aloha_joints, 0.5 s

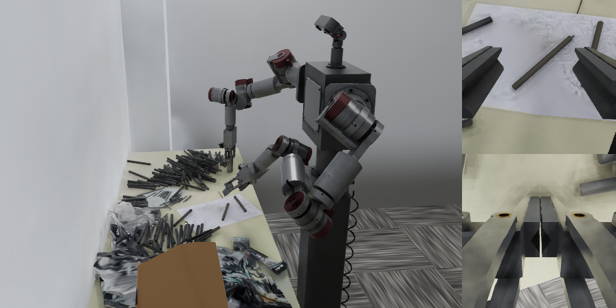R joints 145 -42 -130 -103 73 112 80, 300 -376 15, 0 -1 -100, -39 -92 0, 1. L joints 51 62 -24 -128 -21 71 -40, 339 104 121, 37 -61 -71, -86 -52 0, 58. Camera 516 1714 856, -10 -93 -34, -99 11 0
[0.894, 1.090, -0.413, -2.230, -0.373, 1.247, -0.699, 0.70, 2.534, -0.731, -2.265, -1.794, 1.279, 1.963, 1.401, 0.01]

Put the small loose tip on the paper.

[0.894, 1.090, -0.413, -2.230, -0.373, 1.247, -0.699, 0.72, 2.561, -0.725, -2.231, -1.821, 1.318, 2.018, 1.427, 0.00]
